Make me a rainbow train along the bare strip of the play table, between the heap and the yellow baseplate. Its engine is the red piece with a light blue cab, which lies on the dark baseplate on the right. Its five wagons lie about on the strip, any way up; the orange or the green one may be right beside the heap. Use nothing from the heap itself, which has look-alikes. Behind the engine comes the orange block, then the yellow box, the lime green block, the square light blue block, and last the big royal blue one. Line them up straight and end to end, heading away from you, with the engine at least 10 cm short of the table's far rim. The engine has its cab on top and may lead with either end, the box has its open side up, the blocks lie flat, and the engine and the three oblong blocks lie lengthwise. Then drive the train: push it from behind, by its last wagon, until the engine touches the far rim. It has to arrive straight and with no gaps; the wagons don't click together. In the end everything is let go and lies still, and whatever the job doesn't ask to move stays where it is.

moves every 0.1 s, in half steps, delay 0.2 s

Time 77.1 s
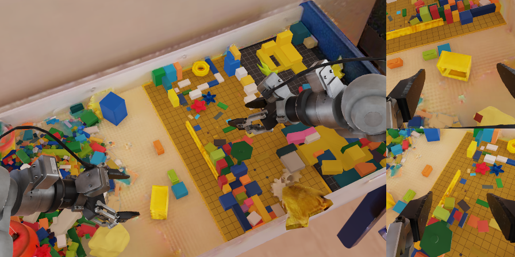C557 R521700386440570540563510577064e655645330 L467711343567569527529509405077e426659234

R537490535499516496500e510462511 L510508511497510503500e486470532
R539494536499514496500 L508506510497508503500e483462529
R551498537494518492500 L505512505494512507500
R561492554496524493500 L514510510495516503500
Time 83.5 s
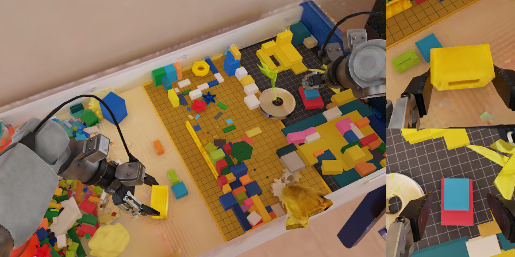C557 R574727429492586550599500517064e651635338 L479733351564577498496500400058e427634273

L500470502504504507490
L501468515512512517490
L504476519517518525490
L508482520518518527490
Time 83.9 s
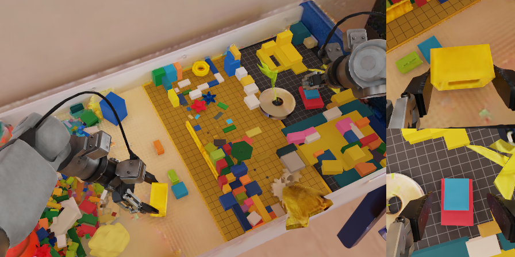C557 R574727429492586550599500517064e651635338 L478730352559581499492504400058e426630272

L508484518518518529490
L508488516518520529490
L508490518518520527490
L510492519518520527490
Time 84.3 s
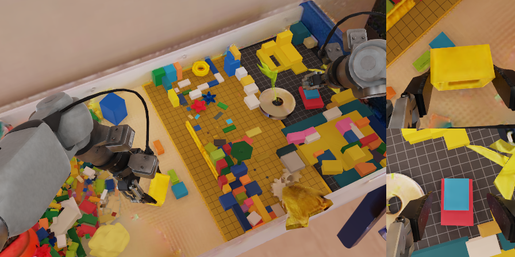C557 R574727429492586550599500517064e651635338 L478727356541591504478514403058e425623273

L508492518518518527490
L510494519518518527490
L508496516518520529490
L510496517516520528490
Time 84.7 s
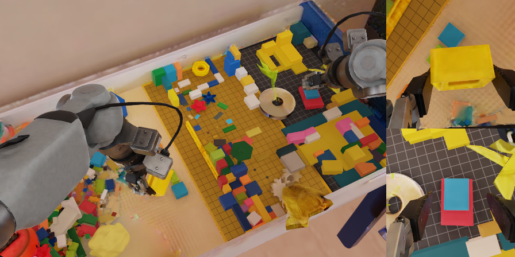C557 R574727429492586550599500517064e651635338 L478726361522597513463521410058e426617276

L510496519516518526490e509494514
L508498520518518527490e509496514
L510498517518518527490
L513500515518520527490
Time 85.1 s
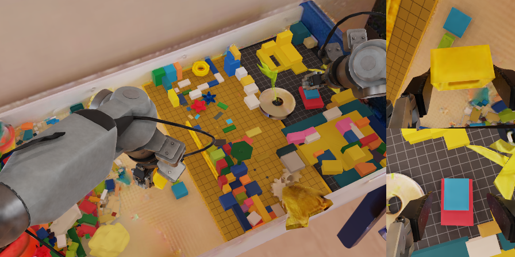C557 R574727429492586550599500517064e651635338 L477725365504597524447523418058e428614279

L508500516518520527490
L506502516516518528490
L508502518516518528490
L508502518518520529490
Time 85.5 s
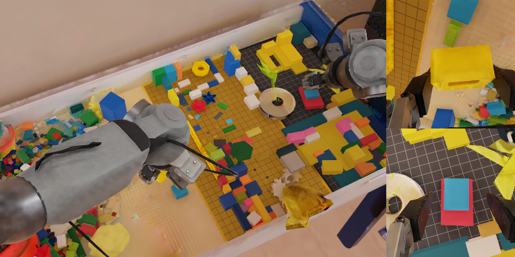C557 R574727429492586550599500517064e651635338 L478725370488592538432521429058e432612284

L505504515518518529490
L507506514516518526490
L506508516516518528490e527514527
L502510517516518528490e527524527
